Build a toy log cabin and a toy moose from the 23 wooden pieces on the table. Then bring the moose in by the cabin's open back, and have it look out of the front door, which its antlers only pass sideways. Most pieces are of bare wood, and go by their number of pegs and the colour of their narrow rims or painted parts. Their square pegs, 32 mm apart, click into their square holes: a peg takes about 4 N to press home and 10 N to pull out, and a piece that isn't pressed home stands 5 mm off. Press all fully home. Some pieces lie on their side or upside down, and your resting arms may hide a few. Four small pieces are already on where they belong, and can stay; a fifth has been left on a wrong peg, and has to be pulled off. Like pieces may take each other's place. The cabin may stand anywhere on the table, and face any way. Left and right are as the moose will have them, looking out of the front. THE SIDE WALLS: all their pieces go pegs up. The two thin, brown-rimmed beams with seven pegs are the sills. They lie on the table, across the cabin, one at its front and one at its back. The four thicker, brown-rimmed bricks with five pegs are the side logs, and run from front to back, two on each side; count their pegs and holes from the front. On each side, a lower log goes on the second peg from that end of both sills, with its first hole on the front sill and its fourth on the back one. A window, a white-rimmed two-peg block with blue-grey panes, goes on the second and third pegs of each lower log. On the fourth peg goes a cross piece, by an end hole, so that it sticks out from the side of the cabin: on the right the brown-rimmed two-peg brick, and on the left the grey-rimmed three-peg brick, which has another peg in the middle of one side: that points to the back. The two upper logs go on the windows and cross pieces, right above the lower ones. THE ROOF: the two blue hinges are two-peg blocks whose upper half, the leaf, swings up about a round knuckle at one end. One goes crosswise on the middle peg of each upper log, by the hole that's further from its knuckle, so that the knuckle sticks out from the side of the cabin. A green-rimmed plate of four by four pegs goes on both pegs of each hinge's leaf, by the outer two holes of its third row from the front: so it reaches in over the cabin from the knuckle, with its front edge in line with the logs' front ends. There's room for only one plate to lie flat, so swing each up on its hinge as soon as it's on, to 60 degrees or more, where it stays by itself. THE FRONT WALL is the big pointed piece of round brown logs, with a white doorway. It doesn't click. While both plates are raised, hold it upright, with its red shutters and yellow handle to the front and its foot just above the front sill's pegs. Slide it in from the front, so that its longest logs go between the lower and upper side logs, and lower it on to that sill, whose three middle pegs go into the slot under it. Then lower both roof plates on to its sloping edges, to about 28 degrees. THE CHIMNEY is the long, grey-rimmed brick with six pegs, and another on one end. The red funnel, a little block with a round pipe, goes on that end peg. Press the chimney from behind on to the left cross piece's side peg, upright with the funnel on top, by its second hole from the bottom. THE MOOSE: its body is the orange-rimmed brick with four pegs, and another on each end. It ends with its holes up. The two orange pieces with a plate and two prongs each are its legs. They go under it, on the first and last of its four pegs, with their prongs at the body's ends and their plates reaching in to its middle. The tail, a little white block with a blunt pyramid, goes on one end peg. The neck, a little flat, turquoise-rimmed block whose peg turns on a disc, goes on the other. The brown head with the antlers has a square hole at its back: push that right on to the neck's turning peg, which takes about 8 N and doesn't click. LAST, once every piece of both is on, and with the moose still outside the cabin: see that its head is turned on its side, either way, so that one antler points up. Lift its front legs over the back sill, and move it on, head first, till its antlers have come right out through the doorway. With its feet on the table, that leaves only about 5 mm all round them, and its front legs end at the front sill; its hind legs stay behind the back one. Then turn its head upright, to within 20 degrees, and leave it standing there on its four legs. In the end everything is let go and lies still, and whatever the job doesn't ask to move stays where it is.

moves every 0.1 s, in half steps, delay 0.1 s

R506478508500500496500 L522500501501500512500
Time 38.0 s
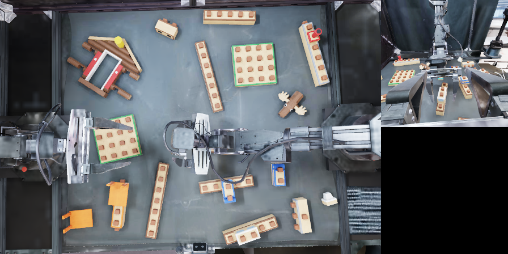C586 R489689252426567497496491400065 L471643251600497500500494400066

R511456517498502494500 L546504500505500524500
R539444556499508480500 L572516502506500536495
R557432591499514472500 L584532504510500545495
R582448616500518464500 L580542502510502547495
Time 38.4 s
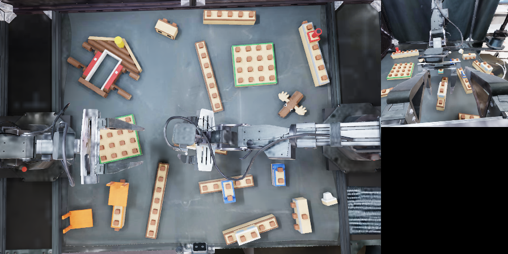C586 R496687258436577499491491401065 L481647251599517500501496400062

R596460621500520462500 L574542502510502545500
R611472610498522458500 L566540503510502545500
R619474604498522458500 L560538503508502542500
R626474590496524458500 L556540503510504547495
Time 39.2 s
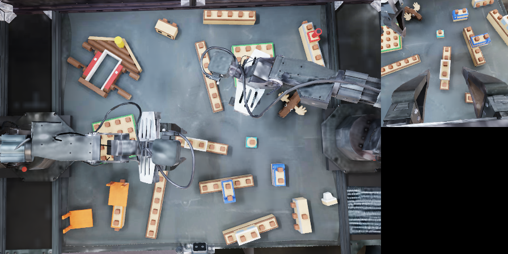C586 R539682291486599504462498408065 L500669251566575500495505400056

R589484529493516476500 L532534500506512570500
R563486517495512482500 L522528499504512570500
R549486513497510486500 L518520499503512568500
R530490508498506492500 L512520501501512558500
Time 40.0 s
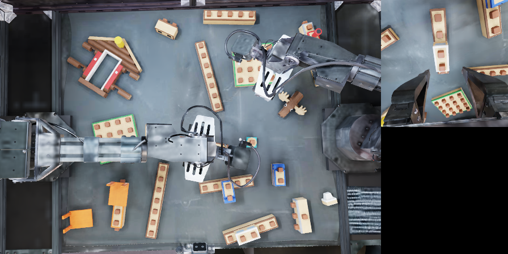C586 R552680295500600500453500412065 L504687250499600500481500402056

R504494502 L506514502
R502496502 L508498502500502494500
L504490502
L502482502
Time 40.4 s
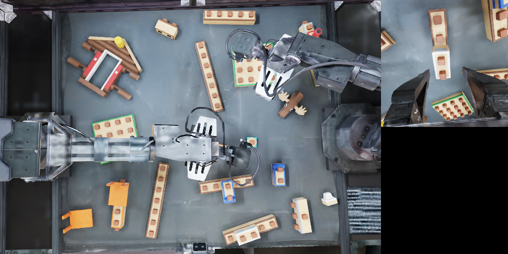C586 R553679295500600500453500412065 L505691250499600500481500402056

L500482500
L502482500
L502482500
L502482500
L502484500
L500484500
L500488500
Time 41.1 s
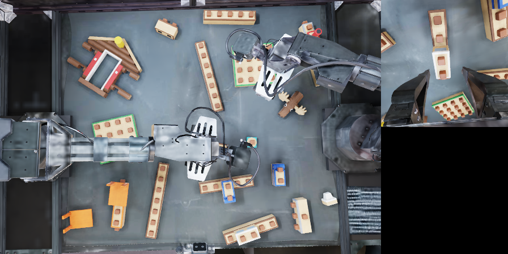C586 R553679295500600500453500412065 L505690250500600500480500402056

L500494500
hold
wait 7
L494518508500496500500
L489538515500490502500
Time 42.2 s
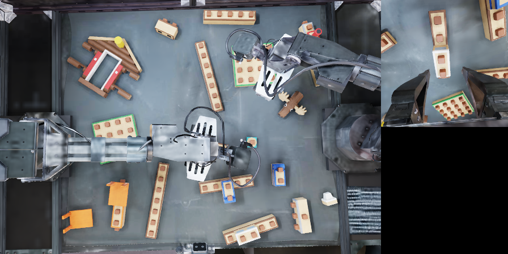C586 R553679295500600500453501412065 L505690250501600500480500402056

L493544514500492502500
L495546512500494502500
L497550510
L498556508
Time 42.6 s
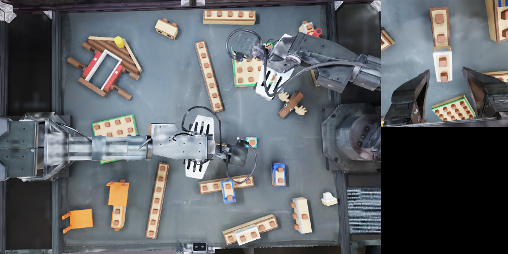C586 R553679295500600500453501412065 L504695251502600500482500402056

L496558506500496504500
L496556506
L496544506
L496538506
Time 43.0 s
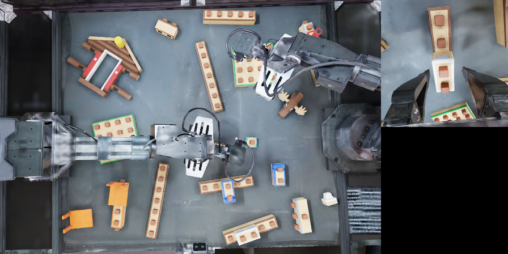C586 R553679295500600500453501412065 L505701251502600500482500402056

L496536506
L496536506
L494536506500496504500
L496532506
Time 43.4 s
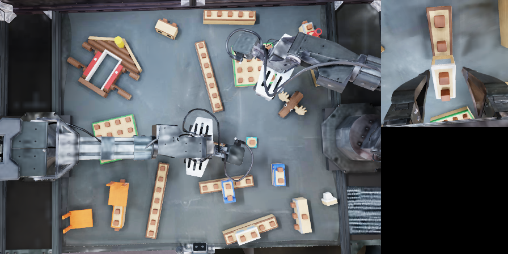C586 R553679295500600500453501412065 L505704251502600500482500402056

L498526504
L500520500500498502500
L500516500
L500514502
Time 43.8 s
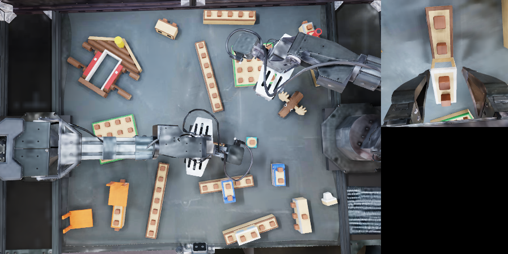C586 R553679295500600500453501412065 L505705251502600500482500402056

L498512502
L498514502
L496516502
L498512502
L498508500
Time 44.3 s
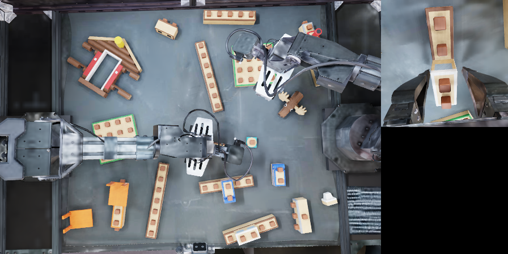C586 R553679295500600500453501412065 L505707251502600500482500402056

L500504502
hold
hold
hold
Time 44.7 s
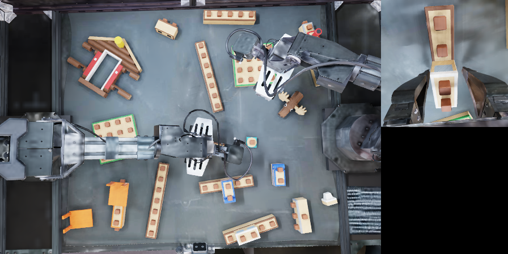C586 R553679295500600500453501412065 L505707251501600500483500402056

hold
L500500500500498500460
L500500500500498500460
L500500500500500500460
L502498500500500500469
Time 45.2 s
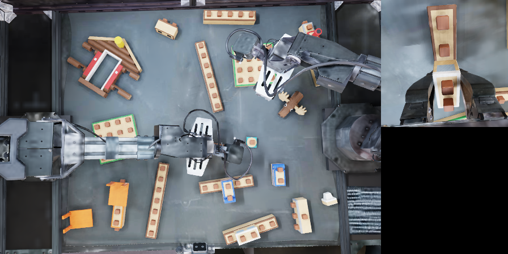C586 R553679295500600500453501412065 L505707251501600500483500401031

L500500500500500500469
L500500500500500500469
R484502505500510500500
R467506510500522500500
R437512519500538500500
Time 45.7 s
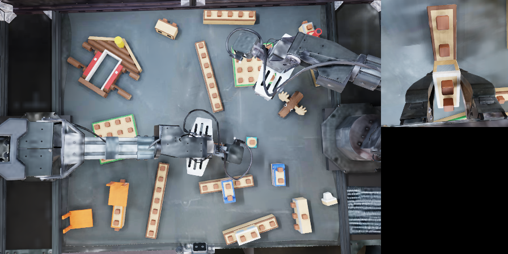C586 R551680296500600500447501415065 L505707251501600500483500401031

R415518524500548500500
R397526525500556500500 L500476500
R387530522500560500500 L500452500
R383540520500560502500 L490426499514484493490
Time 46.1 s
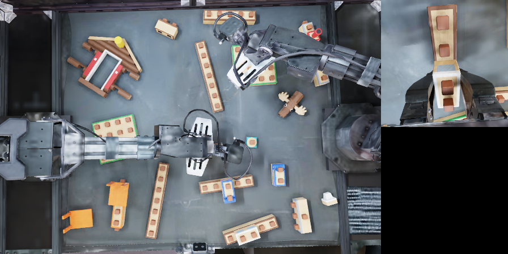C586 R536684301501600500420501440065 L503706251498600500483500401031

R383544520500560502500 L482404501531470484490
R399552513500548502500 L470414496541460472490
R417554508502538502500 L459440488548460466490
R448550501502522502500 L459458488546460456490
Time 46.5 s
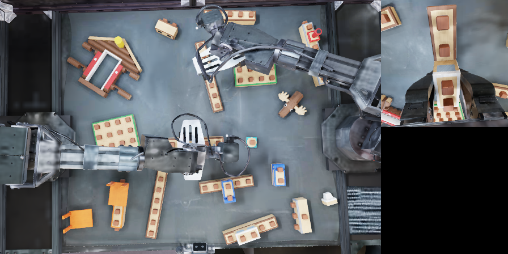C586 R520693304501600499404501471065 L498695252507597522511521403031

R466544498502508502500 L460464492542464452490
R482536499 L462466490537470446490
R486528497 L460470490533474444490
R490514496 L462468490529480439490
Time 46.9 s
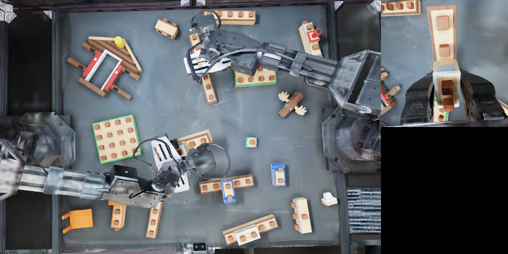C586 R517700304500600500403500475065 L491691250526584548544533417031

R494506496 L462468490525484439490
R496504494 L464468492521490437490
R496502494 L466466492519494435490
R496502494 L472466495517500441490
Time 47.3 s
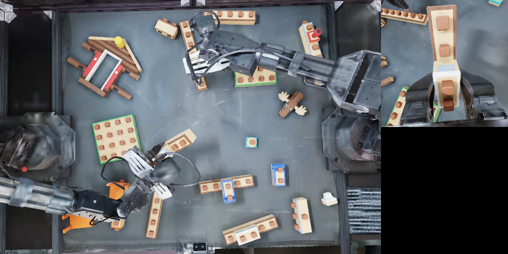C586 R517701305500600500403500475065 L484687249548564560566520427031

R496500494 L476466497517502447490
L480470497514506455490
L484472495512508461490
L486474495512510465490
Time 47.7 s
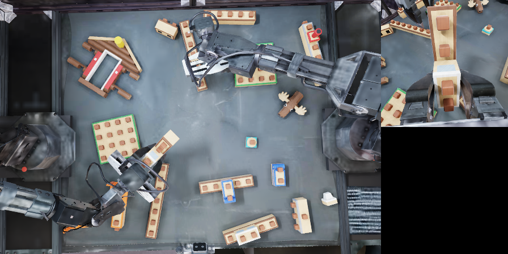C586 R516701304500600500403500474065 L481682248564543563570503428031

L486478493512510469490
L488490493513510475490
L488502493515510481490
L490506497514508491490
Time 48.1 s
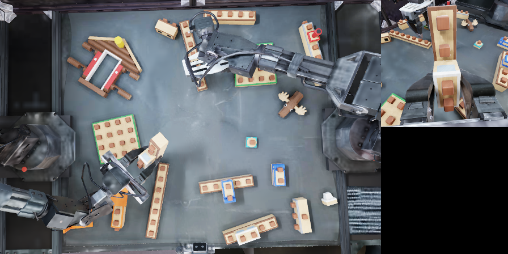C586 R516701304500600500403500474065 L479680247572529563567493426031

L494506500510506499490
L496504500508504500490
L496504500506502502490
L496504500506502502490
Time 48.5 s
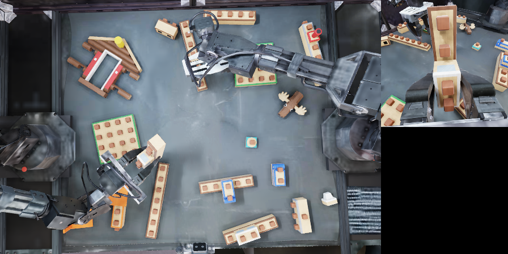C586 R516701304500600500403500474065 L479680247574527562566493425031

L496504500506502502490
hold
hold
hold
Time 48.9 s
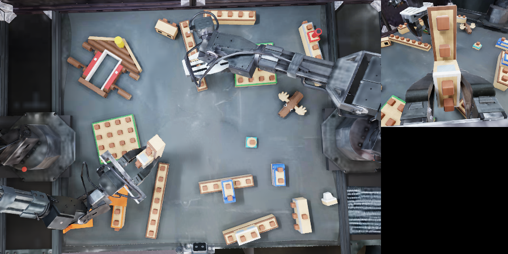C586 R516701304500600500403500474065 L478681247574526562565495424031

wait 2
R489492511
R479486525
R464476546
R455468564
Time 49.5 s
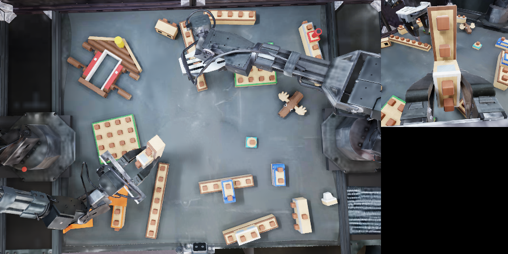C586 R512700306500600500403500474065 L478681247574526562565496424031

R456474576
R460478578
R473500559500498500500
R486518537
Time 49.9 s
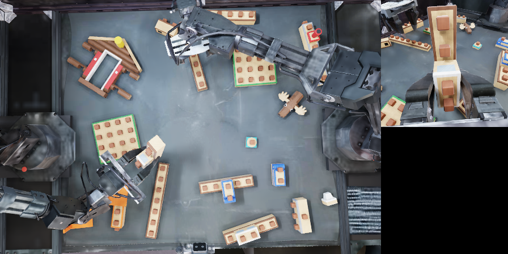C586 R504697317501600500403501474065 L478681247574526562565496424031

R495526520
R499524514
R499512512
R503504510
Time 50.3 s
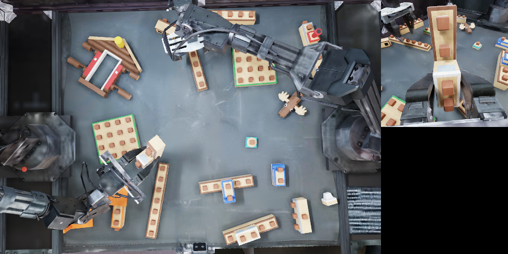C586 R503701318501600500404501473065 L478681247574526562565496424031

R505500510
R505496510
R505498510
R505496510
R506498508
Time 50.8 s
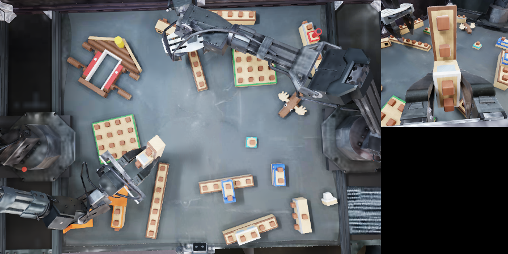C586 R503702319501600500404501473065 L478681247574526562565496424031

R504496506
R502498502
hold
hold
